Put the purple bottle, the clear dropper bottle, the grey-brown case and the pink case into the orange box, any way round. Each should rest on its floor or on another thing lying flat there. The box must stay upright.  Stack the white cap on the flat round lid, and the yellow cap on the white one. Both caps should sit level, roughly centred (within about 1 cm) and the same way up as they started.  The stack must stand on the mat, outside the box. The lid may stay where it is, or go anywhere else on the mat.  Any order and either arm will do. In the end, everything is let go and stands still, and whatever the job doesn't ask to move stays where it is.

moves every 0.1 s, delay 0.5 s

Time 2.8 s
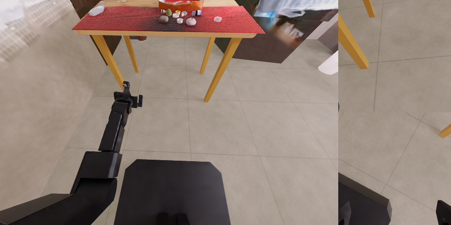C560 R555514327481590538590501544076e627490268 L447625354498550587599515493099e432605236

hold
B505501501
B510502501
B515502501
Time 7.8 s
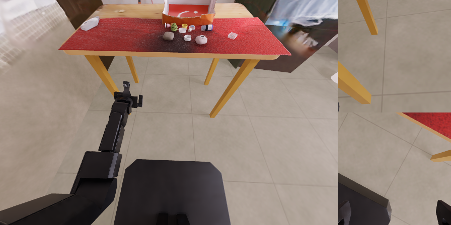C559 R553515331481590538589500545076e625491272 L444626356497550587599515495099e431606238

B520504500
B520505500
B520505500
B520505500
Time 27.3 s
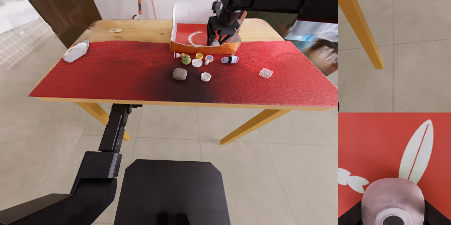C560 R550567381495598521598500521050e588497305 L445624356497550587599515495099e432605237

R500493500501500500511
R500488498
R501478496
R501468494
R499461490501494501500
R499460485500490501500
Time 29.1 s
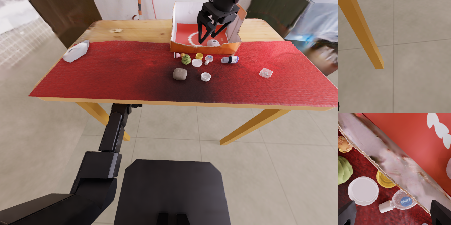C560 R534552360487598516577500563067e594486299 L445624356497550587599515495099e432605237

R478495470500483501500
R476496470501482500500
R483496480501488500500
R486501482501490500500
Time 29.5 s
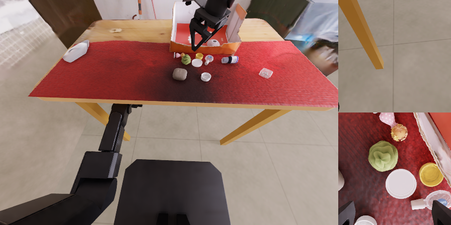C560 R525552350483598512561500579068e595485298 L445624356497550587599515495099e432605237

R488505484501489501500
R486507480500488500500
R491506486499493500500
R495510490499495500500
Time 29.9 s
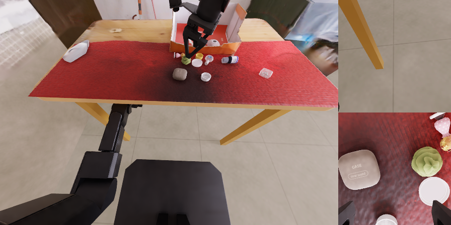C560 R518552340480598508542501591068e594485299 L445624356497550587599515495099e432605237

R497512493499497500500
R497513492498497500500
R497512492499496500500
R499511493499497500500
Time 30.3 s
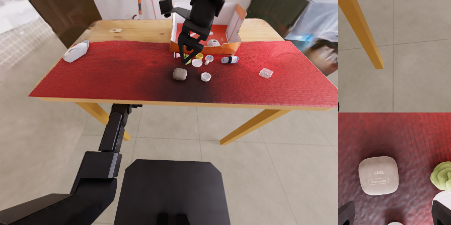C560 R513553336479597508530499595068e592485300 L445624356497550587599515495099e432605237

R499511492498497499500
R499512493499497499500
R499512494
R500509493
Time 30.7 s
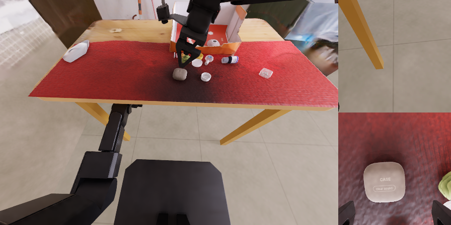C560 R512556335478597507527499596068e591487301 L445624356497550587599515495099e432605237

R501506493
R500504494
R501504495
R501504495
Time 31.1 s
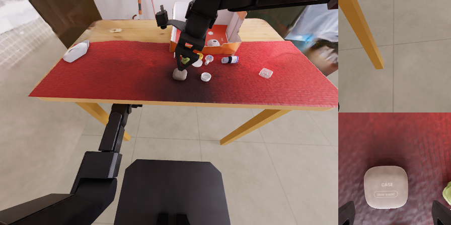C560 R511558334478597507524499597068e591488301 L445624356497550587599515495099e432605237

R501504495
R500503496
R500502498
hold
hold
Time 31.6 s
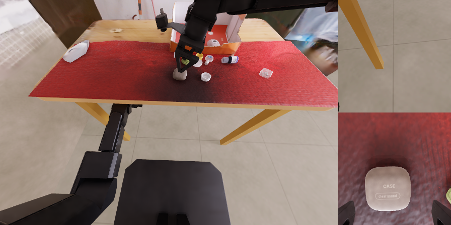C560 R511559334478597507524499597068e591489302 L445624356497550587599515495099e432605237

R499508499499499500500
R498514499
R498516500
R498512501
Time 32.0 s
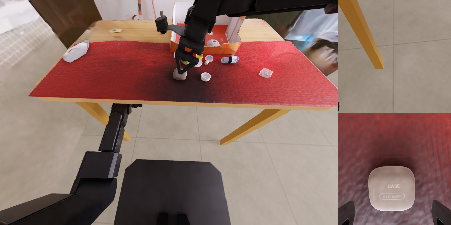C560 R511560333478597506523499597068e590489302 L445624356497550587599515495099e432605237

R498507502
R499507502
R499507503
R499508502500500499500
R498507502
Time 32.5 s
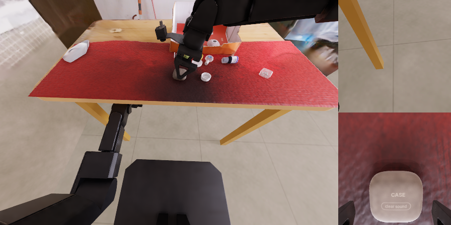C560 R510565332478597504522501598068e590492303 L445624356497550587599515495099e432605237

R498504503
R500501504
R500499505
R500499505
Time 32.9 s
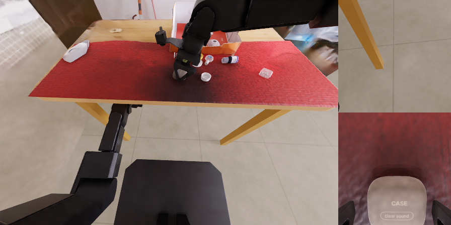C560 R510568332478597504522501598068e589493304 L445624356497550587599515495099e432605237

R500499505
R500499505
R500499504
R500499503
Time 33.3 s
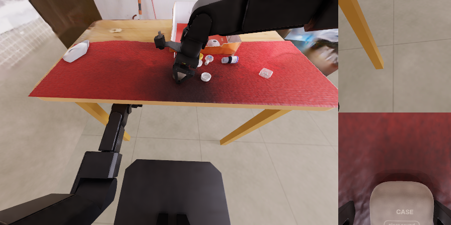C560 R509570331479598504521501598068e588494304 L445624356497550587599515495099e432605237

hold
hold
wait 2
R500500500500499500470
R500500500500499500470
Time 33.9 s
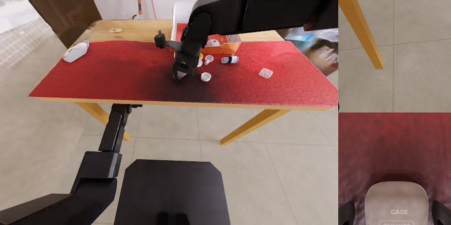C560 R510569332479598504522500598068e588494304 L445624356497550587599515495099e432605237

R500500500500500500482
R500500500500500500489
R500500500500500500489
R500500500500500500489
R500480500
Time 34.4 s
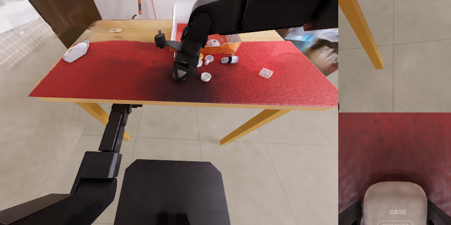C560 R510569332479598504521500598053e588494304 L445624356497550587599515495099e432605237

R500461500
R505448508503507503490
R512445513505515504490
R526464514503516503490
R532478515503514503490e532498484
R534490518501515503490e530506487
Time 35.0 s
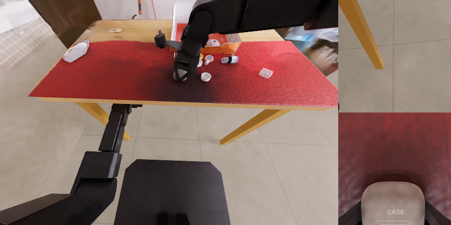C560 R510567331480598502521502598050e589492304 L445624356497550587599515495099e432605237

R532494518502514504490
R531500523501515503490
R530501527501515503490
R527501533501516503490
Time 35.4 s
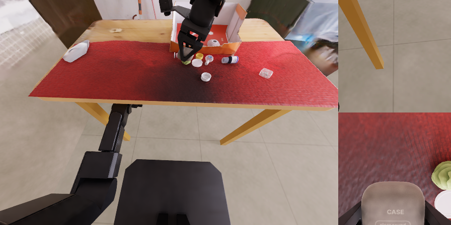C560 R515551337479597510538498592050e593484299 L445624356497550587599515495099e432605237

R526501535501517502490
R523502537501517502490
R520502537501516502490
R516503537501516502490
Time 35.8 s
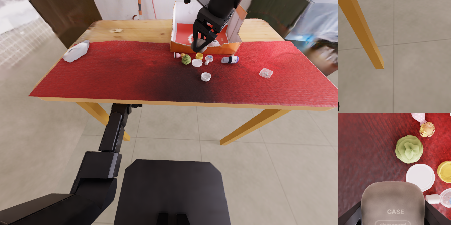C560 R525549344478596517554498584049e601486295 L445624356497550587599515495099e432605237

R510503537501515502490e491512510
R506502536501514502490e487513512
R506501537502514503490
R507498538502515503490
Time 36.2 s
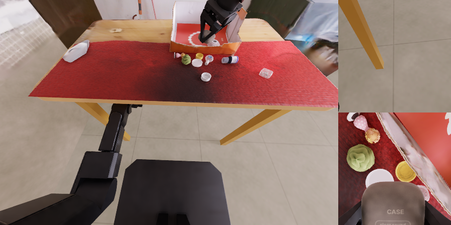C560 R533548357480595524571498570049e601487296 L445624356497550587599515495099e432605237

R507497538502515503490
R507500538502515503490
R507501538501515503490
R507507536501515503490
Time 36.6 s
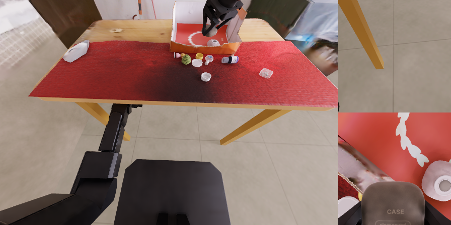C560 R538550371483594529584498554049e597491299 L445624356497550587599515495099e432605237

R507512534502515503490e476520513
R506522520500509502490e487523509
R503527509499504503490
R503524504
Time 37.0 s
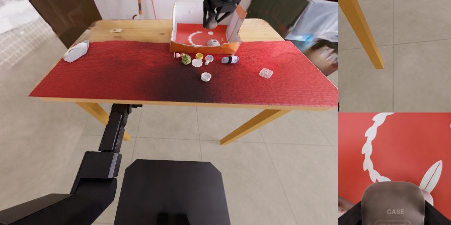C560 R541549386488593535593498537049e589493304 L445624356497550587599515495099e432605237

R502512502
R499509500
R499509500
R498513499
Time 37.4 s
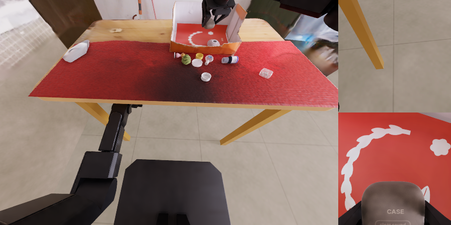C560 R543555396491592538597500523049e581499308 L445624356497550587599515495099e432605237

R499512499
R499509499
R499508500
R499509500
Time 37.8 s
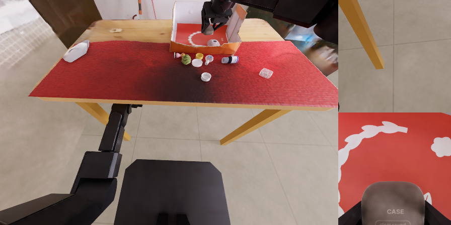C560 R544561397491592539598500522049e581503309 L445624356497550587599515495099e432605237

R499510500
R499507500
R500503500
hold
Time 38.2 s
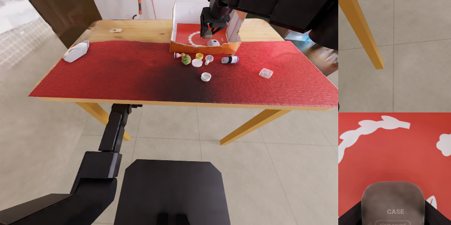C560 R544564397491592538598501522049e581505309 L445624356497550587599515495099e432605237

hold
hold
hold
R500500499500500500514
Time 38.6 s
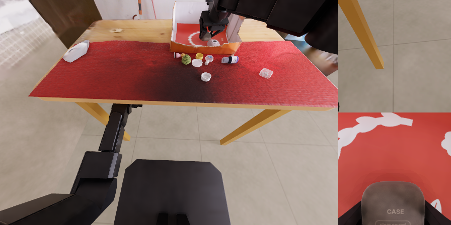C560 R544567397491592538598501522049e581506310 L445624356497550587599515495099e432605237

R500499500500500500514
R500495498500500500511
R501491496
R502480492
R502471489
R508459485502502501500
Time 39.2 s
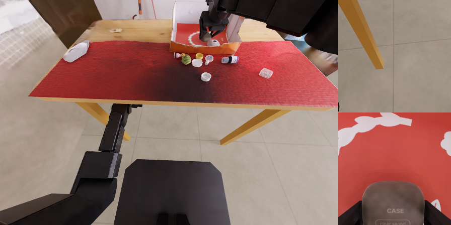C560 R544567397491592538598501522056e581506310 L445624356497550587599515495099e432605237

R511456481502505501500
R506468472501504501495
R501479467500505501495
R498491461499504500493e524498489
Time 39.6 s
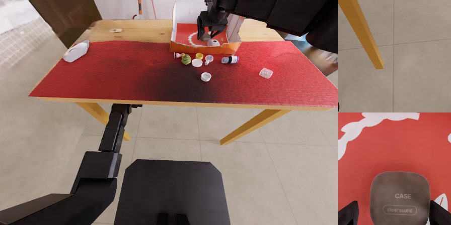C560 R542565395491592537598500522062e582505309 L445624356497550587599515495099e432605237

R498494461500505500500e523501490
R497496460500504501494
R499501459499504500500
R500500460500505501500
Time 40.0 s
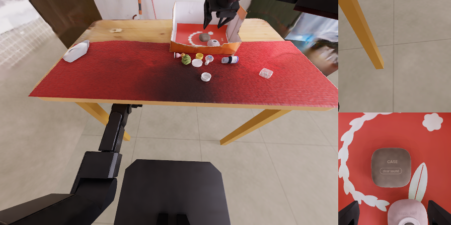C560 R545553388495592539599500512059e589498305 L445624356497550587599515495099e432605237

R500500461500505501500
R500500474
R500506479499501500500
R504510481500505500500
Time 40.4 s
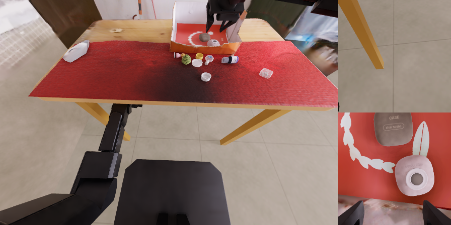C560 R544551374500592539600500501051e595497302 L445624356497550587599515495099e432605237

R502515478499503500500
R503512484
R504510491
R507509495499502501500
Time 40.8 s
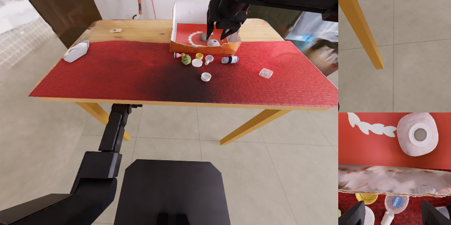C560 R542551362502592539600500494050e598498301 L445624355497550587599515495099e432605237

R507513494498503501500
R506512495
R506509495
R505508496
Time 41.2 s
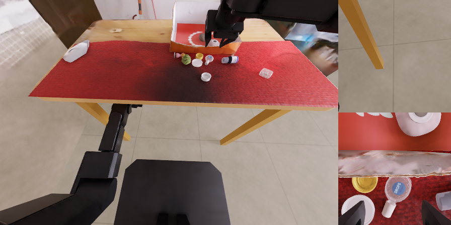C560 R541555357504592540600500491050e598500301 L445624355497550587599515495099e432605237

R506509495500501500500
R506509495
R505505496
R506501498
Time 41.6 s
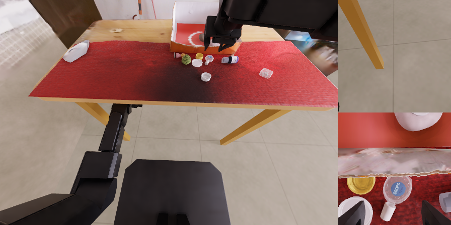C560 R541559357504592539599500489050e598503302 L445624355497550587599515495099e432605237

R506500498
R506500498
R506500498
R506500498
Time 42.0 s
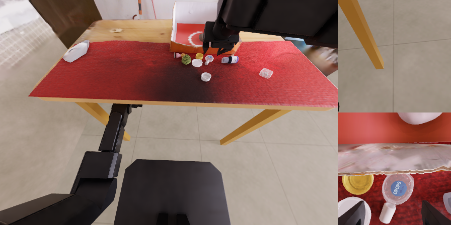C560 R541562356504592539599500488050e599506302 L445624355497550587599515495099e432605237

R506500499
R503500499
hold
hold
hold
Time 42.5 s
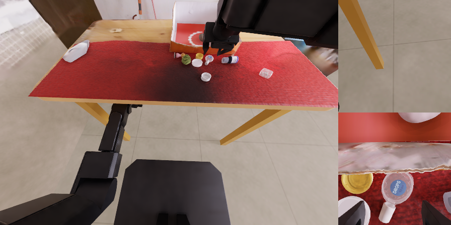C560 R542562355504592539599501488050e599506302 L445624355497550587599515495099e432605237

hold
R503505501499501500500
R504510502
R504514504
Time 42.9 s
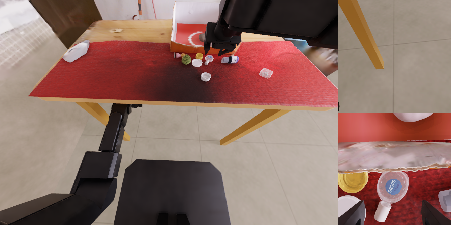C560 R543562355504592539599501488050e600506301 L445624355497550587599515495099e432605237

R503513505
R503509506
R503507506
R502508506
R502508506
R501507505
R501507505
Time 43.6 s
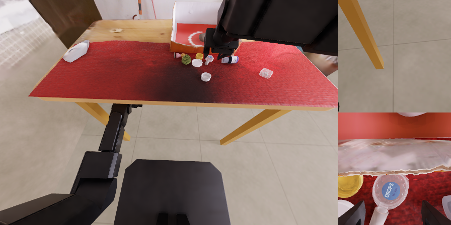C560 R543566355504592538599500488050e600509301 L445624355497550587599515495099e432605237

R500505504
R500503503
R499501503
R500501503
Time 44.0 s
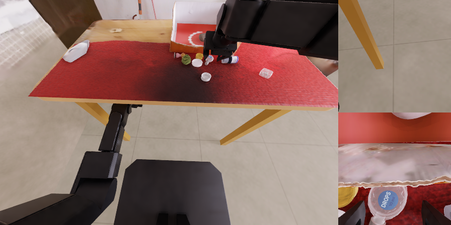C560 R544569357504592538599500488050e600511302 L445624355497550587599515495099e432605237

R499501502
hold
hold
R498501500
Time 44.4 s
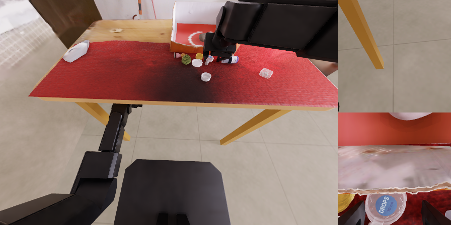C560 R544570357504592538599500488050e600512302 L445624355497550587599515495099e432605237

hold
hold
R498501500
R498501500
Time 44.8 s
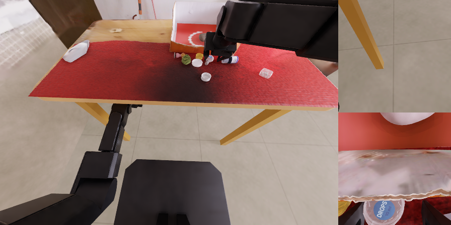C560 R545570358505592538599500486050e600512302 L445624355497550587599515495099e432605237

R498501500
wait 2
R499501499500500499464
R499501499500500499464
R499500499500500500479
R501500499500500500484
R502500499500500500484
R502500499500500500484
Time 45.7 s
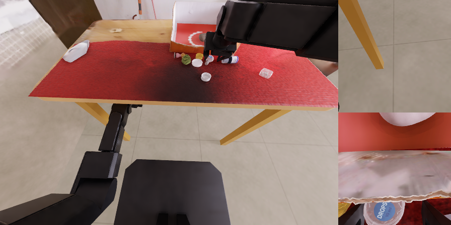C560 R545570358505592538599500486043e600512302 L445624355497550587599515495099e432605237

R503483494
R504466490
R498448495502498500490
R498439505504497500490
R492458515503497500490
R485477522502497500490
